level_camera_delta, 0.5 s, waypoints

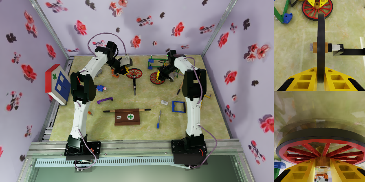R 159 819 599, -51 86 7, -13 1 -99, 21. L -66 724 579, 66 75 3, 4 1 -100, 8. Camera 847, 0 86 50, 100 0 0

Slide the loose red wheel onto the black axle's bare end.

R501501497499500499479 L504489499499500494492
